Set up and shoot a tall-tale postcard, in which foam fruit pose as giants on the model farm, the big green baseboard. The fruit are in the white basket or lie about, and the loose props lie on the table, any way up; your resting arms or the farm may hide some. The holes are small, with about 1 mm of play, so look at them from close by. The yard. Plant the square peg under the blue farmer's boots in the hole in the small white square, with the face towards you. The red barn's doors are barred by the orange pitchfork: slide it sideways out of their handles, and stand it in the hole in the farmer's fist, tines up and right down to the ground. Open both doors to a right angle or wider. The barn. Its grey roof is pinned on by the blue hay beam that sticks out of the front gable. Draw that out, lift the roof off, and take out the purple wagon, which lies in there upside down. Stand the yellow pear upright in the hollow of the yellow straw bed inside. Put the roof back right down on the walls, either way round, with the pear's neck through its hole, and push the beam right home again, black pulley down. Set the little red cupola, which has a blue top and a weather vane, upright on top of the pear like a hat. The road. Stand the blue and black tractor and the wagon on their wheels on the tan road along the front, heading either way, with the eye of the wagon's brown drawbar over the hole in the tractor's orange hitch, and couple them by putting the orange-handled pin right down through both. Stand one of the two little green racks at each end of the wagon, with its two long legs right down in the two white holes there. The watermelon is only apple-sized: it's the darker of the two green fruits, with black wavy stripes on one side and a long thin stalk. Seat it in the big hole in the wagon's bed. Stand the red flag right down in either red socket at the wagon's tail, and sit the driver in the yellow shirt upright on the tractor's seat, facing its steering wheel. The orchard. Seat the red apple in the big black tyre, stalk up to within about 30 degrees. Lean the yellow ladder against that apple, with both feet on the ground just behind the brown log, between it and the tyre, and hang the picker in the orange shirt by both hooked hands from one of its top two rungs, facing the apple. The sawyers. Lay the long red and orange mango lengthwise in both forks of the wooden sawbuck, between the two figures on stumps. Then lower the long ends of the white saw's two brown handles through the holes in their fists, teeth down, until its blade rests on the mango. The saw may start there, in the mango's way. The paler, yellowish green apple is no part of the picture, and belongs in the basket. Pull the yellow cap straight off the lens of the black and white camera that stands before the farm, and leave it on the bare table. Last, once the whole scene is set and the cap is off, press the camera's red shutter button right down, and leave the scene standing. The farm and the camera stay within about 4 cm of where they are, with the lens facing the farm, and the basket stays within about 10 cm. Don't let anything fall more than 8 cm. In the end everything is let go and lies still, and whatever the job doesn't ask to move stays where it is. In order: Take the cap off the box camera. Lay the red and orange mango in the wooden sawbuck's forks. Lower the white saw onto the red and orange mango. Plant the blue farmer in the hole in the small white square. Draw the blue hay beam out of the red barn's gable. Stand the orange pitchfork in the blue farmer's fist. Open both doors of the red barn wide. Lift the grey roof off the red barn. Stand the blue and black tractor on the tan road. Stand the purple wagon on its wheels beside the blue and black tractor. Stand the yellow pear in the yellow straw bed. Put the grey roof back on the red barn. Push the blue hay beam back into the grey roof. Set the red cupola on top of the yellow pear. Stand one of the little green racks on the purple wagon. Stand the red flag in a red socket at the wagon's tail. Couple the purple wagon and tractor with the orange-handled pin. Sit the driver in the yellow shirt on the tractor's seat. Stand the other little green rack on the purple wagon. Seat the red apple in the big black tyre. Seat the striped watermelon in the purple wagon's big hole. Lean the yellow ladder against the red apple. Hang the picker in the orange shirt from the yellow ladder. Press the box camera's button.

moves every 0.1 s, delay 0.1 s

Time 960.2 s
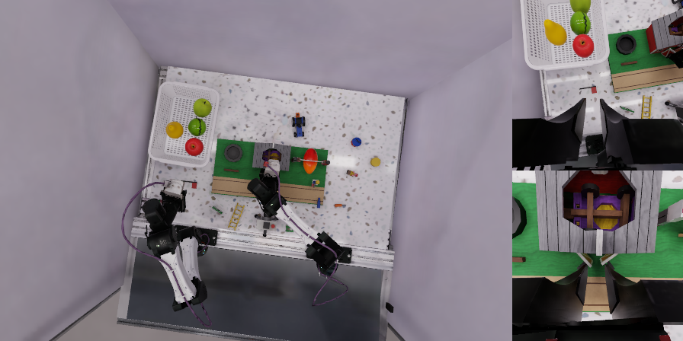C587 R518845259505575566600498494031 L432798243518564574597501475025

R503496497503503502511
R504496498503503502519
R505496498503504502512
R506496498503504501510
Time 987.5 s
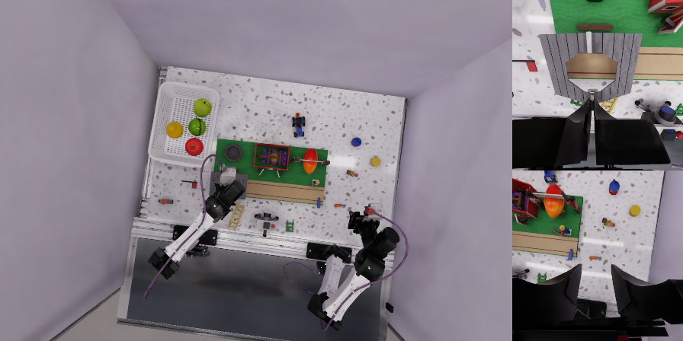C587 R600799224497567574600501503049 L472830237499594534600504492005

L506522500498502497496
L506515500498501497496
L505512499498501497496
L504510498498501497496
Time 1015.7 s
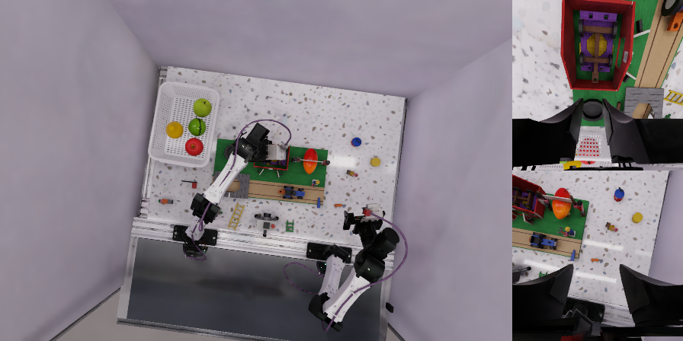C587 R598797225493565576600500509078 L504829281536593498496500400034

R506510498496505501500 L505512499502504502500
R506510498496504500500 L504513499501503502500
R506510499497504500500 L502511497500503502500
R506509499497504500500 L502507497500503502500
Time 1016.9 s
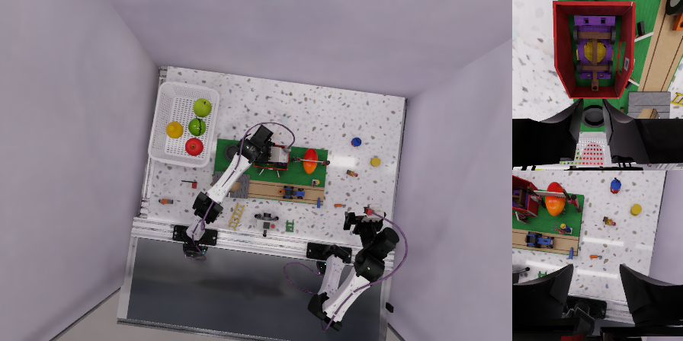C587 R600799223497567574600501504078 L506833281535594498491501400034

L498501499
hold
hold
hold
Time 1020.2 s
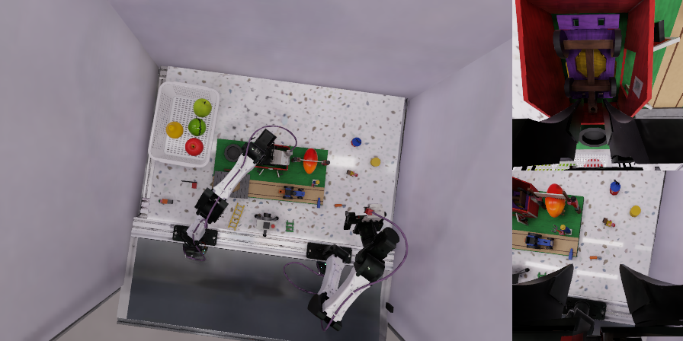C587 R600799224497567574600500504078 L509846280533594498489502401034

L500500500500500500473
L500500500500500500473
L500500500500500500481
L500500500500500500494
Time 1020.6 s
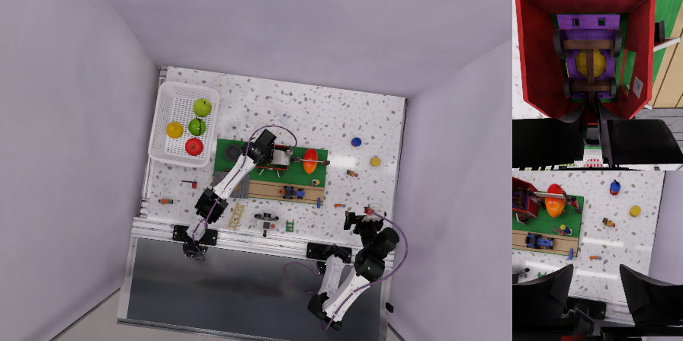C587 R600799224497567574600500504078 L509846280533594498490502401014

L500499500500500500494
L500499500500500500494
L499490500
L499480500
L499468500
L500456500
L501452501
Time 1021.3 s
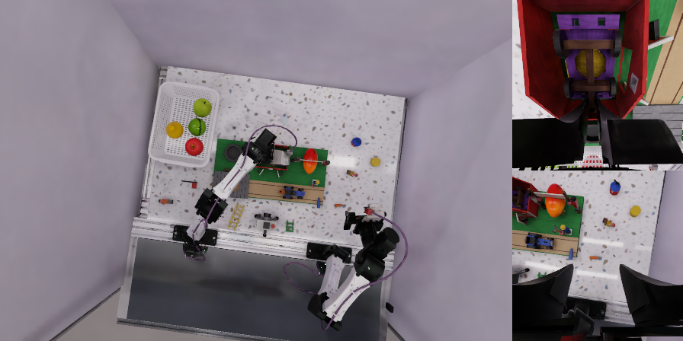C587 R600799224497567574600500504078 L508843280532595498490501401014

L499455499
L497464496
L496472495
L496480495
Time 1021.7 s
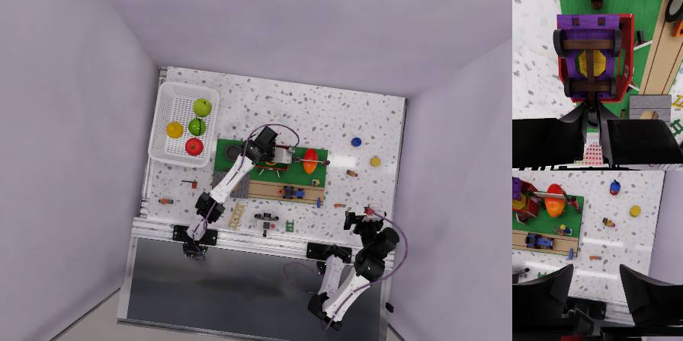C587 R600799224497567574600500504078 L509831281534594500490504401014

L497483496
L498486497
L498488498
L499489499
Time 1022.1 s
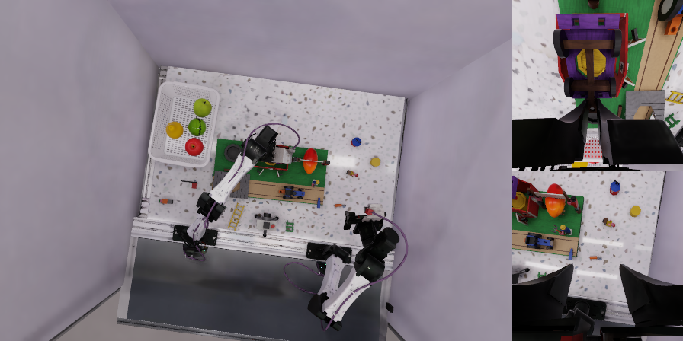C587 R600799224497567574600500504078 L509829280532595498490501401014

L500490500
L500489500
L500489501
L501490501
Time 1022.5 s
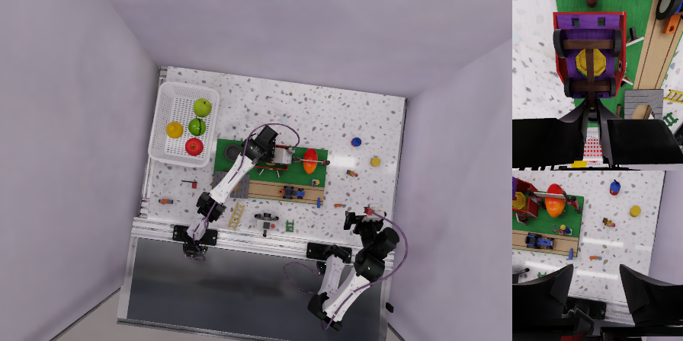C587 R600799224497567574600500504078 L508829280532595497490501401014

L501492501
L500495500
L500497500
L500498500
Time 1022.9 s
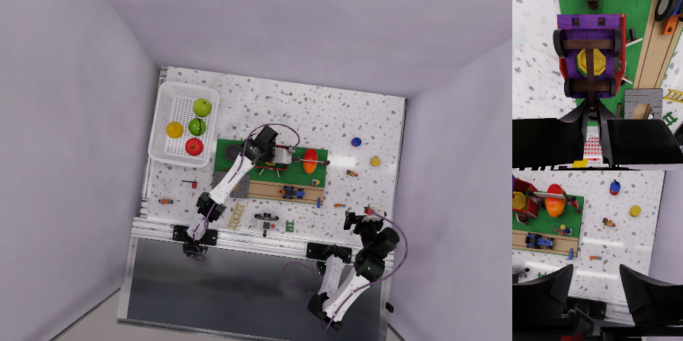C587 R600799224497567574600500504078 L508827280532595498490501401014

hold
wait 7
L502497502501493497490
L504496503501487495490
R496497512502499505500 L508491506501475490490
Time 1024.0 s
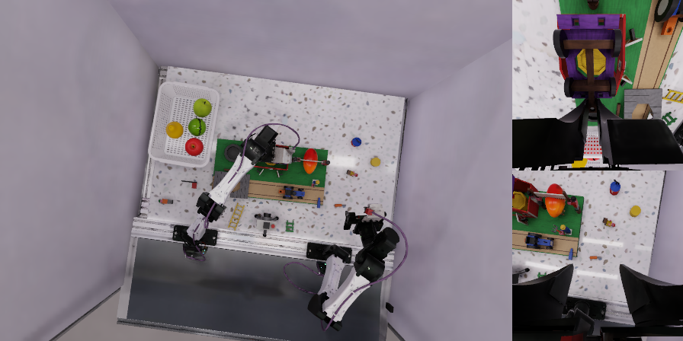C587 R600799224497567574600500504078 L509827280533594499492501400014

R492493524504498509500 L510485507501466486490
R483487545507496519500 L513478508500459481490
R474480562510494525500 L517474510500456477490
R464472573512492531506 L518477511498455473490
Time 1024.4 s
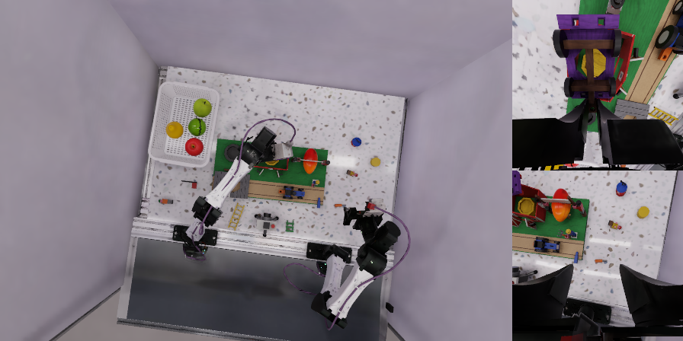C587 R598801230488567574599512505078 L510825279540591508520500402014

R457464577513492534506 L519481513497454471490
R449460575512491536507 L519486513495455468490
R443458572510489537500 L520487514495456466490
R436462565506486539500 L519485512494458463490
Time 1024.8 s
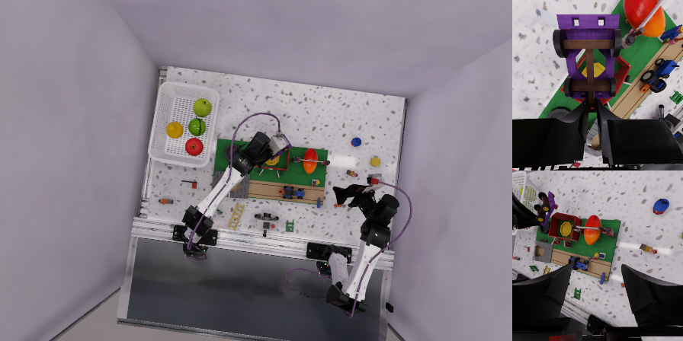C587 R585799251461557573589544513085 L513822279551582524557488419014

R431465560502484539500 L519481510494460461490
R425470550498482539500 L516475508494462458490
R421471543495479539500 L514471506494465456490
R418476532490476537500 L510467502493468454490
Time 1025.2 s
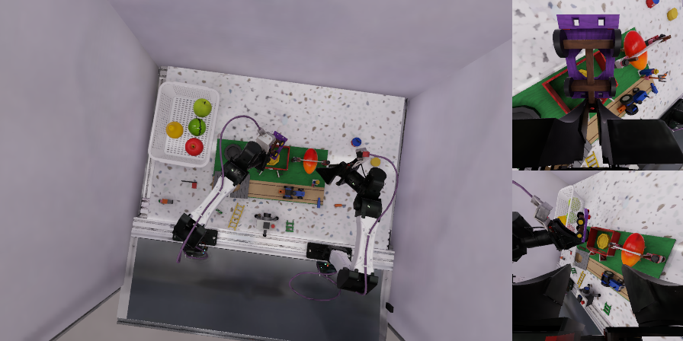C587 R564798267433541562563575519086 L515823276561569538576462448014

R417479524487474536500 L507464500492470452490
R417485513484471532500 L503461495491473451490
R418491502481470530500 L499458491490475450490
R426495493480469525500 L493455486490478449490
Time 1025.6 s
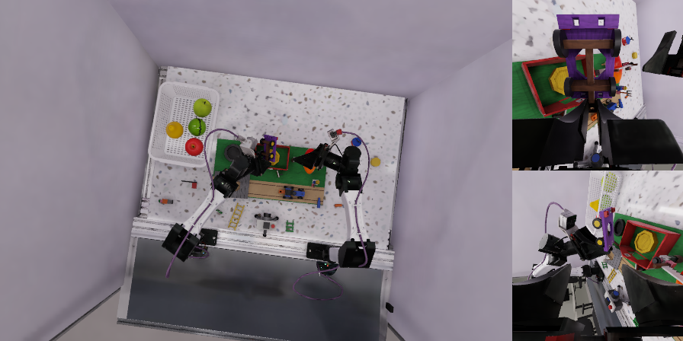C587 R539801275410523536529595512086 L515820270570551550567430477014

R433497486481470520500 L488453482490481448490
R447494486486475515500 L484454481491485451490
R457492486491480511500 L483456481493488454490
R468487491497487507500 L484459484495492461490
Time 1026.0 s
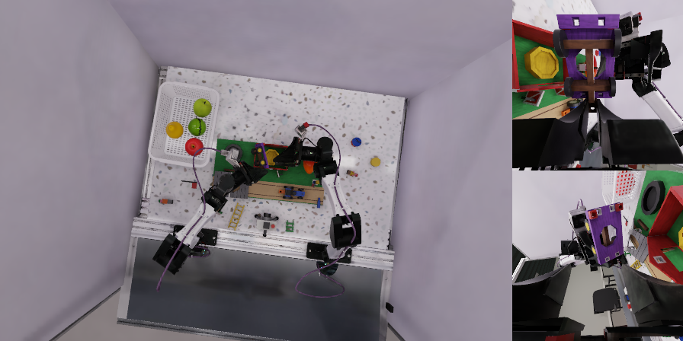C587 R519806271401510506510599493086 L511814262575529559536407501014

R474484497501493505500 L485463486497494467490
R480484501504497503500 L487468489499496474490
R483486502504498502500 L488473491501496479490
R488489503504499501500 L490480494501497484490
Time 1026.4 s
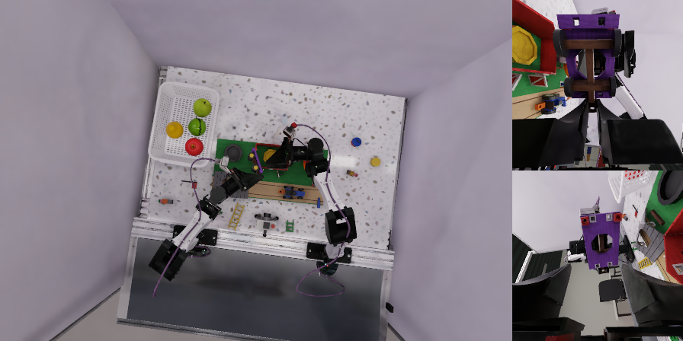C587 R513805268400506498506599489086 L508808257578513562509401509014

R491492504504500501500 L490485495502497487490
R493493504503501501500 L492489498502497491490
R493494504503501501500 L493491499503498493490
R493494504503501501500 L494492501504498495490
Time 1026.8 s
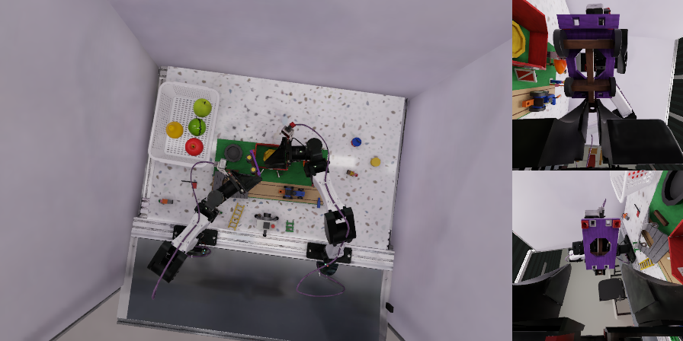C587 R512804268400505497506599490086 L507805255578507562500401512014

R493495504 L495493501504498496490
R494496504 L495495501504498497490
R496496503 L495496501504498497490
R498497503 L496496501504498497490
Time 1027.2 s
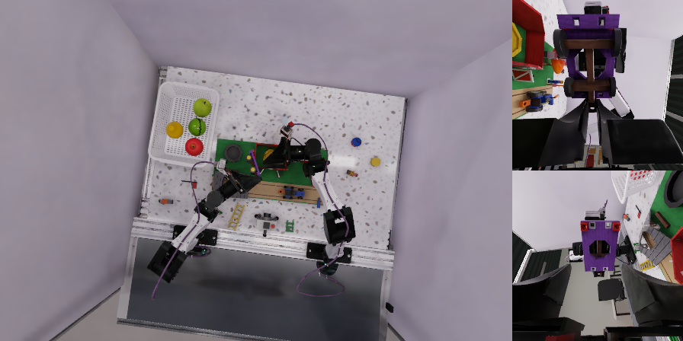C587 R510804269400505497505599491086 L506804255578506562498401511014

R500498502 L497496502503498498490
L499496502502499498490
L499498502
hold
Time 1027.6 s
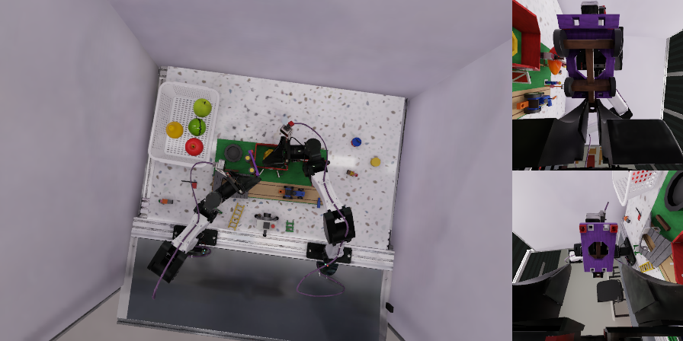C587 R510803269400505498505600492086 L506803255578501563495400508014

L500503501
L501504500
L501504500
L501504500
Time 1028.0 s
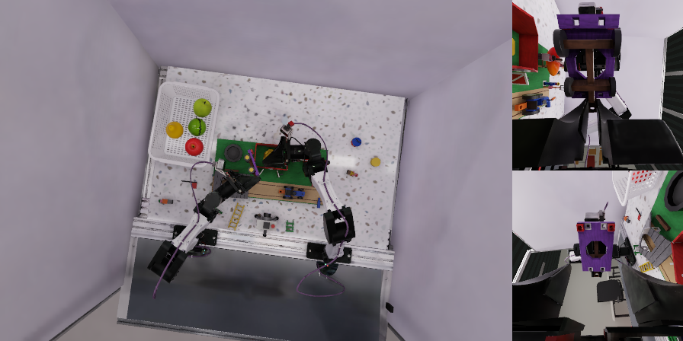C587 R510803269400505498505600492086 L506802255578501563495400507014

L500503500
L500503500
L500502500
hold
R492501499 L500502500
R485503498
R485503499
R482503499
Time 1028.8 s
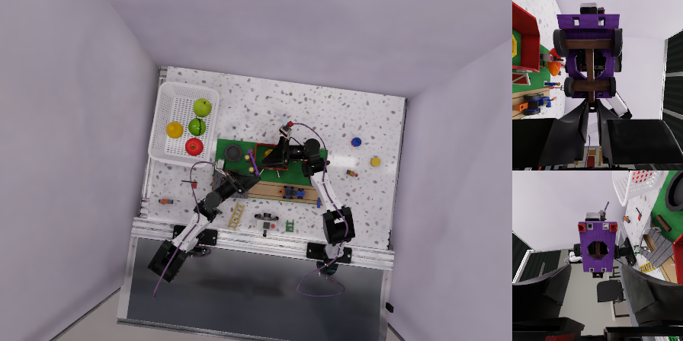C587 R508803269400505497505600492086 L505803255577501563495400508014

R484503502
R486502503
R487501503
R488501502
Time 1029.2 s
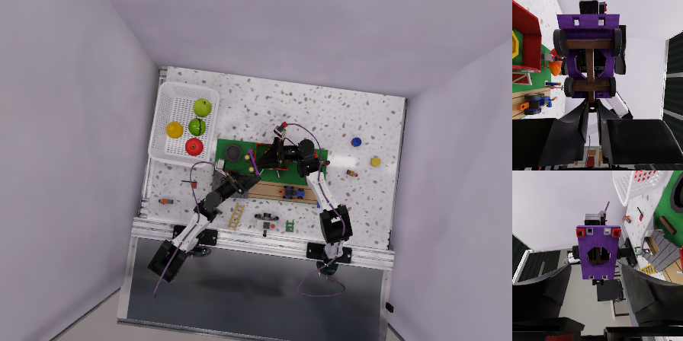C587 R504804268400505496505600492086 L505803255577502564496400509014

R489501502
R491502502
R491503502
R490502502
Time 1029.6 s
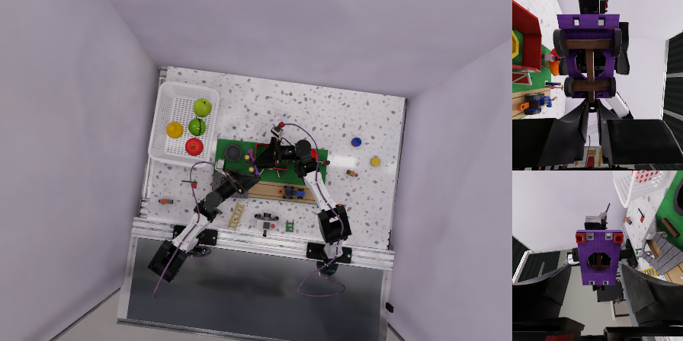C587 R501803268400505497505600492086 L505803255577502564496400509014

R492502502
R494501502
R496501502
R497501502
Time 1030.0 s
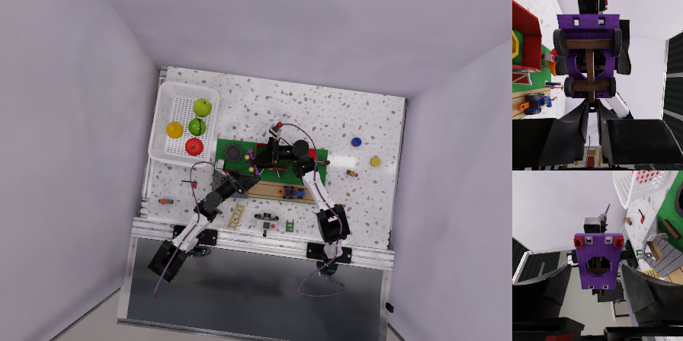C587 R499804268400505497505600492086 L505803255577502564496400509014

R498502502
R498502501
R498502501
hold
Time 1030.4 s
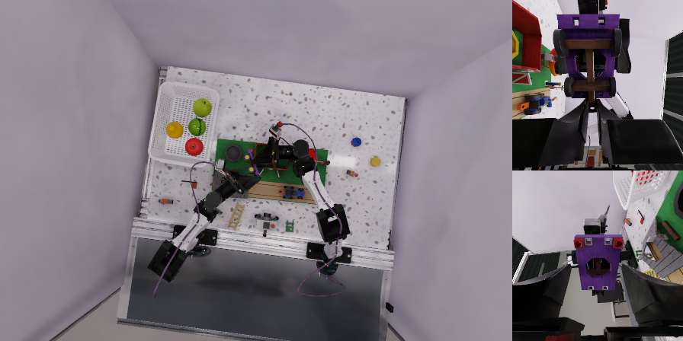C587 R499804269400505497505600492086 L505803255577502564496400509014

hold
hold
hold
hold
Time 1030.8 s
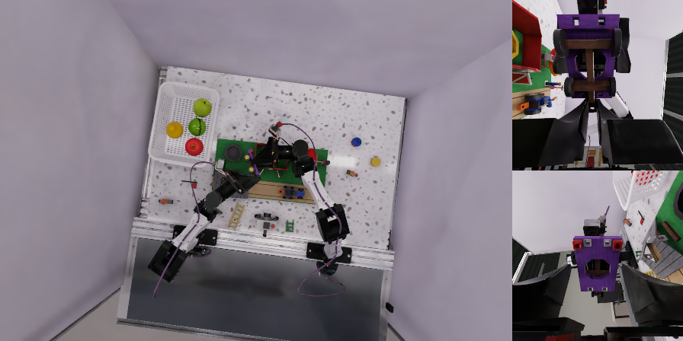C587 R499804269400505497505600492086 L505803255577502564496400509014

R500500500500499499466
R500500500500499499466
R500500500500500499475
R501501499500500499491
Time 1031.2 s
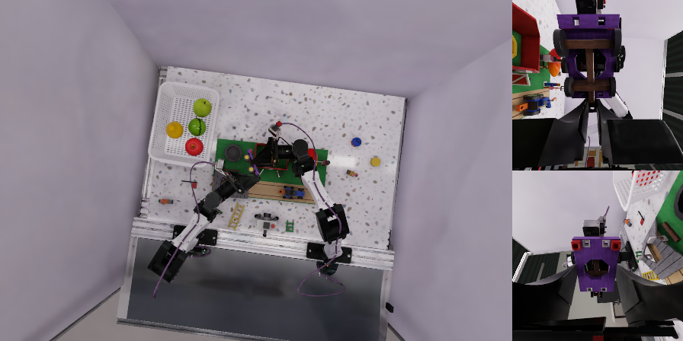C587 R498804269400505497505600492062 L505802256577501564495400508014

R501501499500500500490 L500502500
R501501499500500500490
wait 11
L501501499500500501514
L501501500501500501511
